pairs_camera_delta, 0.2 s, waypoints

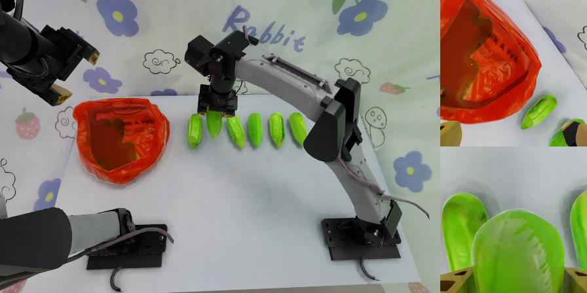R -17 -102 664, -15 36 92, 99 9 13, 49. L -280 -138 430, -3 0 100, 61 -80 2, 69. Camera 640, 3 -45 -89

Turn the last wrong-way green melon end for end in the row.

R: position x=-2 y=+18 z=+37 rotation rx=-2.7 ry=+2.6 rz=-1.4 grip=-5 | L: position x=+0 y=+0 z=+0 rotation rx=+0.0 ry=+0.0 rz=-0.1 grip=+1
